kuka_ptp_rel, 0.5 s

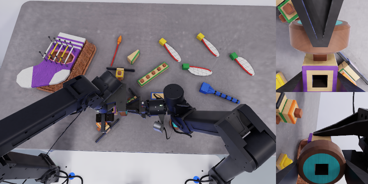R joints 36 98 33 50 -54 -112, 225 35 117, -3 99 -16, -14 16 98, 51. L joints -45 87 66 -58 1 44, 220 93 106, 11 -16 -98, -99 -5 -11, 31. Camera -12 -14 824, 39 1 -92, 3 -100 0

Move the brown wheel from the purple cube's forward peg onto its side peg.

R: GRIP(36.4)
L: PTP_REL {A1 -0.83, A2 0.21, A3 0.69, A4 0.05, A5 -0.70, A6 -0.70}
L: GRIP(16.0)
